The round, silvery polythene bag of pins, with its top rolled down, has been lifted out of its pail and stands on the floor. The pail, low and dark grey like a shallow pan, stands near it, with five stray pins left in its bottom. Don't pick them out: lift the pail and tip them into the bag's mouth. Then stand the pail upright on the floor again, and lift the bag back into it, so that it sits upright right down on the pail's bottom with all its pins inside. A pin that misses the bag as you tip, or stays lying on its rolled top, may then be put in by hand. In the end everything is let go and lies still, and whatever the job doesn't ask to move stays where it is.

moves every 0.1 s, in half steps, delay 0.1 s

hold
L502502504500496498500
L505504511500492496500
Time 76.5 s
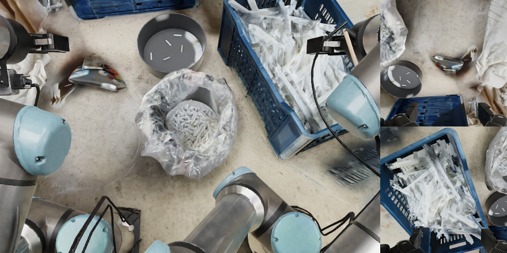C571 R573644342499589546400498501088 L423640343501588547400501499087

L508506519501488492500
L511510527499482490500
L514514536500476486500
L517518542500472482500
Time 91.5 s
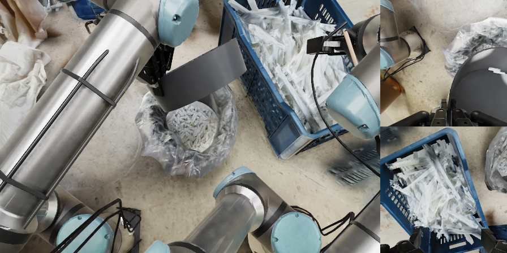C571 R573644342499589546400498501088 L483651320518579442554541573006

L524456442448484462494
L519466454450486462494
L516474464452486462494
L511492471456488465494
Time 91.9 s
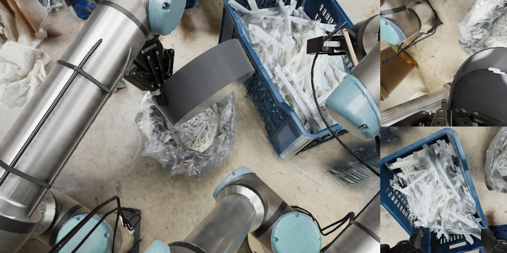C571 R573644342499589546400498501088 L486646313533561428557547567006

L509508477457490467494
L499518490463492472494
L492524503467496474494
L487524513470496477494
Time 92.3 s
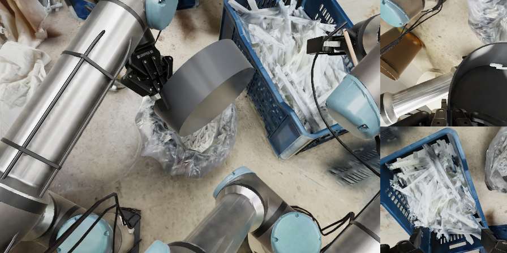C571 R573644342499589546400498501088 L487646311543544421561550561006

L482524520472498479494
L481522522474498479494
L479522524474500479494
L479520526474500479494
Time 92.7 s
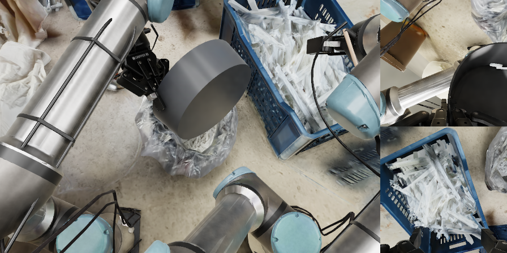C571 R573644342499589546400498501088 L484649313547530417566551556006

L479520526474500479494
L479522526474500479494
L479522526474500479494
L479522526476500479494
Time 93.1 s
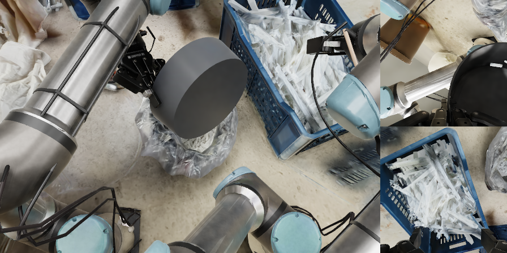C571 R573644342499589546400498501088 L482652316549517414570550550006

L479524526476500479494
L479524526476498479494
L479524526474498479494
L481524524474500481494
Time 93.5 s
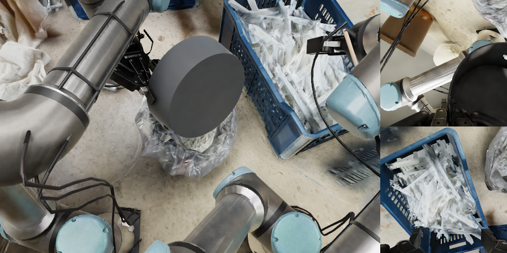C571 R573644342499589546400498501088 L479654319550505413574549546006

L481524524474500481494
L481524524474500481494
L481526524474500479494
L481526522474500479494
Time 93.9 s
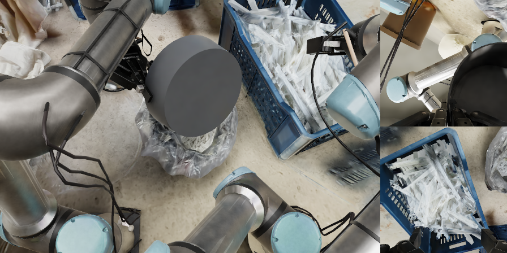C571 R573644342499589546400498501088 L477657322550492414578547540006

L481526522474500479494
L481526522474500479494
L482526520474500479494
L486520517481500486494
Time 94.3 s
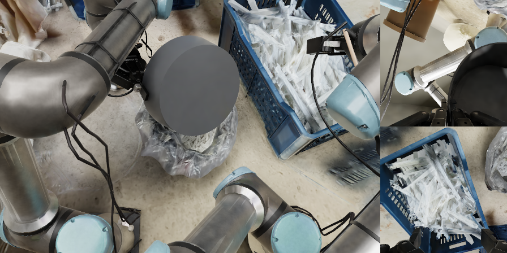C571 R573644342499589546400498501088 L475660325548478415582544536006

L491514511487500491494
L495500508506500505494
L497488508520502518494
L494476513533504528494
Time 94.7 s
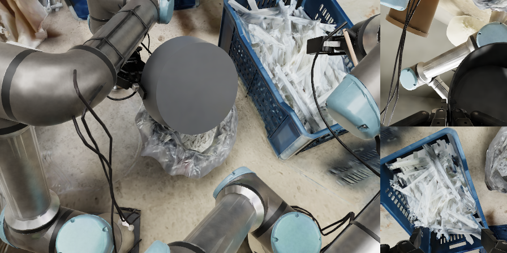C571 R573644342499589546400498501088 L474662326548475416583543534006

L494466519542506535494
L489458531548506540494
L485454541552506542494
L478450556552506542494
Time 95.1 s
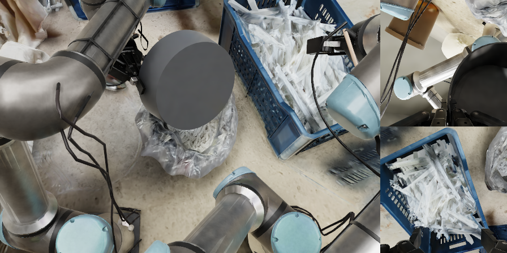C571 R573644342499589546400498501088 L473658329547498412578548540006

L473446565554506542494
L469442579554506540494
L466436589554506540494
L463430601554506540494
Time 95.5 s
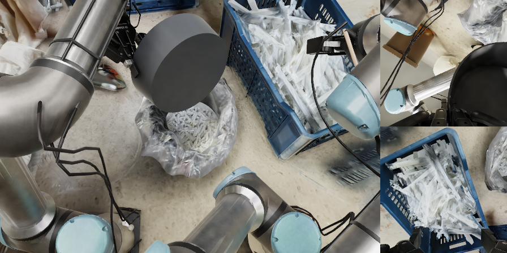C571 R573644342499589546400498501088 L470652337543525413571551549006

L460426608554506540494
L460428604554506538494
L461434600554506538494
L470452573541504529494
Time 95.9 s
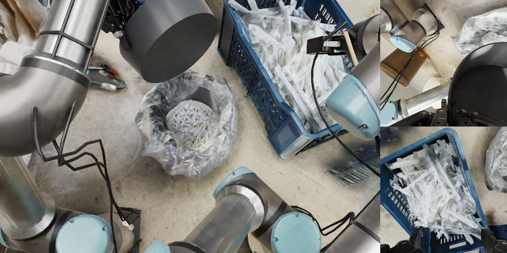C571 R573644342499589546400498501088 L465643349534551421564549559006

L481468548528504519494
L491482527517502512494
L496492514507502507494
L499498506
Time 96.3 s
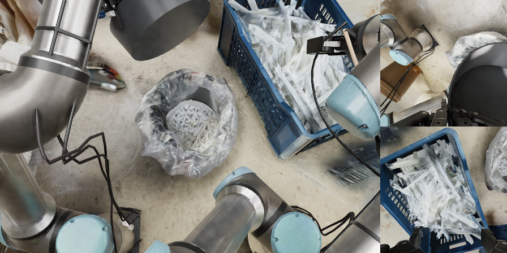C571 R573644342499589546400498501088 L462639355528562427561547564006

hold
hold
hold
hold
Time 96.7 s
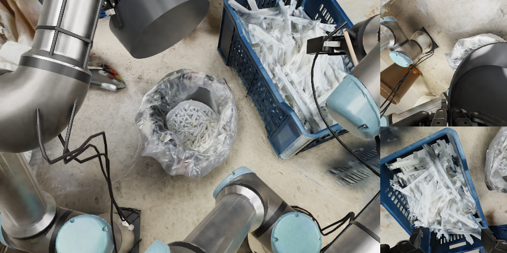C571 R573644342499589546400498501088 L462639356527563427561548564006

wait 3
L497510508506504503494
L494518515510510505494
L491526523515514508494
L489532529519518510494
L489526525515514510494
R498500500 L489528527517516510494
